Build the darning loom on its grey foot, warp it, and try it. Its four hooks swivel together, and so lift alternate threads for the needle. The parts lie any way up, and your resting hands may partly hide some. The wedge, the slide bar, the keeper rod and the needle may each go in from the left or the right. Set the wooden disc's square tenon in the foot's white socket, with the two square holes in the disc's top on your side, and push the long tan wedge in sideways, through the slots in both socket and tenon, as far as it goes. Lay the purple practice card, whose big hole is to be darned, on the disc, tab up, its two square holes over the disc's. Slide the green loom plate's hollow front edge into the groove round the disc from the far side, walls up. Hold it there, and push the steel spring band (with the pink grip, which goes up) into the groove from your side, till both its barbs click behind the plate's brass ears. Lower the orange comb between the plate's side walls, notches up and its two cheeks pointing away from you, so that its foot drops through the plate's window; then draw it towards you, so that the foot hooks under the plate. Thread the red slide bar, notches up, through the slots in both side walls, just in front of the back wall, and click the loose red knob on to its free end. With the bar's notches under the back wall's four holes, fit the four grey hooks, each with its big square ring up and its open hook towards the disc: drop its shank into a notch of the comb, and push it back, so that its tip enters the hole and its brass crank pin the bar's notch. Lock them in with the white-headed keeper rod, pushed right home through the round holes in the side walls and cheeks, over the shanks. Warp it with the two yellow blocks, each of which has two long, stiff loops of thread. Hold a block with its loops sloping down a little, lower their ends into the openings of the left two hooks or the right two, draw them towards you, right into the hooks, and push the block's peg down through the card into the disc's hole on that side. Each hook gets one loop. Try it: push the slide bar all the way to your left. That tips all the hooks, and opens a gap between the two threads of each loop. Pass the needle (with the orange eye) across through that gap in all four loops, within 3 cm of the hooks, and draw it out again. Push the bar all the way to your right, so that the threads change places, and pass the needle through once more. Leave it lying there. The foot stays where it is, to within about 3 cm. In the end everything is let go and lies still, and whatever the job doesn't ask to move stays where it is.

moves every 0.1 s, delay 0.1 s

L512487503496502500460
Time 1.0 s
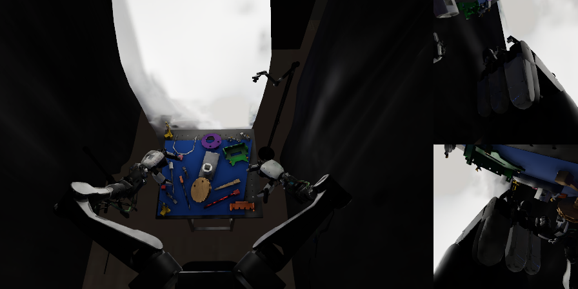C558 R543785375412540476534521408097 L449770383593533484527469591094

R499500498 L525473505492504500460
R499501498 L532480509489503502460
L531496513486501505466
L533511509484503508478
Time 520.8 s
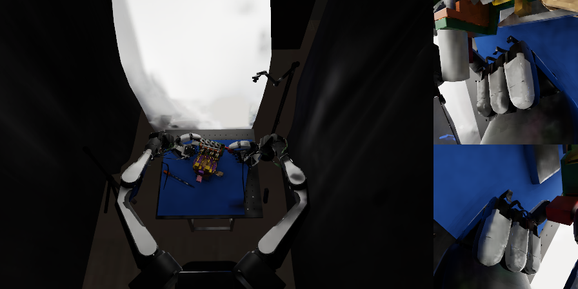C558 R517781417419501558503400506024 L476781432559505581500600493025

R497500499 L498499501
R497500499 L498499501
R497500499 L498499501
R497500499 L498499501
R497500499
R498500499
R498500499
hold
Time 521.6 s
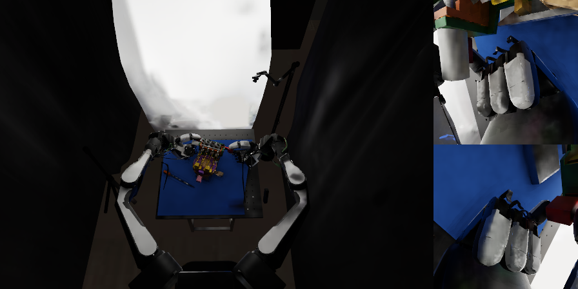C558 R516781417419501558503400506024 L476781432559505581500600493025

hold
hold
hold
hold
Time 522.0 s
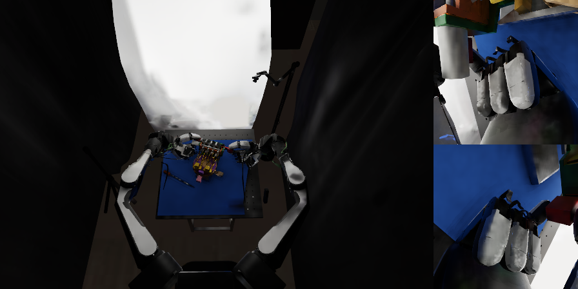C558 R516781417419501558504400506024 L475781432558505581500600493025

hold
hold
hold
hold
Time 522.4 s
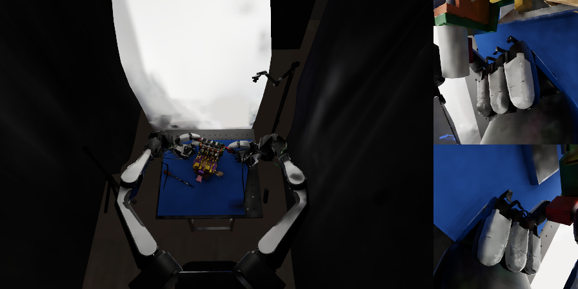C558 R516781417419500558504400506024 L475781432558505581500600494025

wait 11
R499500500 L503500499
R496499500 L505500498
R495499499500500501490 L507500497500502499490
R493498499 L509500496
R493498499500499502490 L511501496
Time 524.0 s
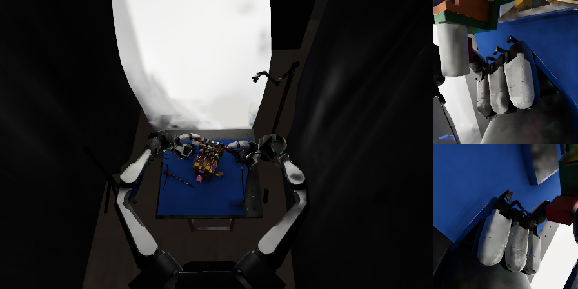C558 R515781417419500559504400505024 L475781432558505581500600494025

R494498499 L511500496
R494498500 L511500496499502499490
R494498499 L511500496499502499490
R494498499 L510501495499503499490
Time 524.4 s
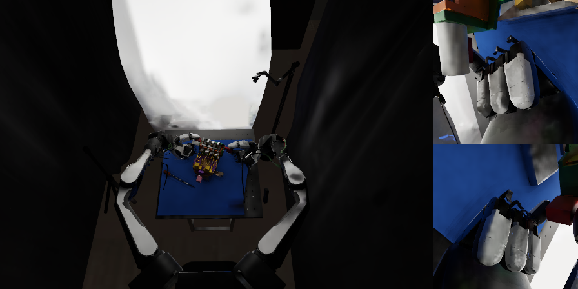C558 R515781417419500558504400505024 L475781432558505581500600494025

R495499499 L510501495499502499490
R495499499 L510501496
R495498500 L510501496
R495499500 L509501496
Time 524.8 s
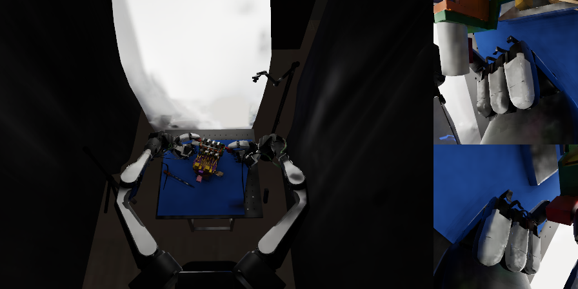C558 R515781417419500558504400505024 L475781432557505582500600494025

R495499499 L509501496
R495498499 L509501496
R495499499 L509500497
R495499499 L509500496
R495499499 L509501496
R495499499 L509501496
R495499499 L509501496
R495499499 L509500496
R495499499 L509500496
R497499499 L506501497
R498499500500500500490 L503501499
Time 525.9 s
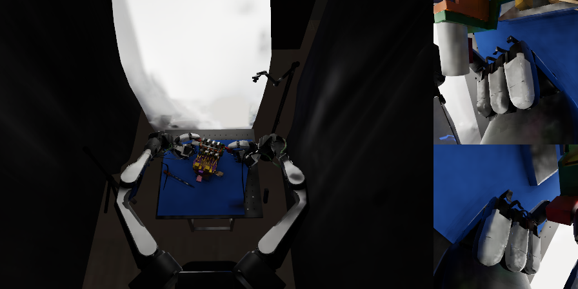C558 R515781417419500558504400505024 L475781432558505582500600494025

R500500500 L501500500
R501500500 L498500501499500500490
R502501500500500499490 L497500501
L497500501500499500519
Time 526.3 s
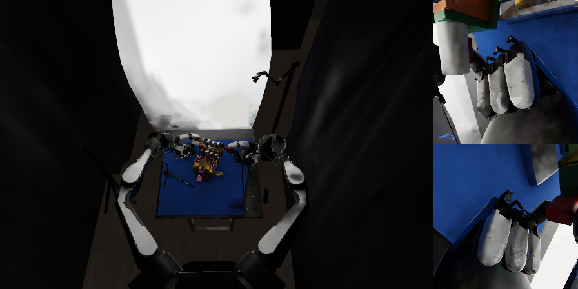C558 R515781417419500558504400505024 L475781432559505581500600493025

L497501501500499500519
L497500500500499500516
R504501500 L493500502500499501510
R505501500 L487500504500498502507
